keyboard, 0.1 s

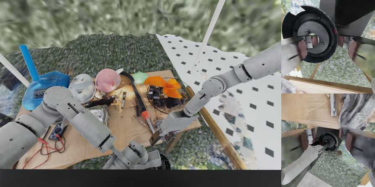R 116 743 257, -32 94 -10, 90 33 27, 101. L 59 901 127, 17 99 -1, -97 17 -19, 62. Base. Head 0 50. Camera 1522, 0 76 64, 100 0 0

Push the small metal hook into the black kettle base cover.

R> a1 r2 w3 L> x1
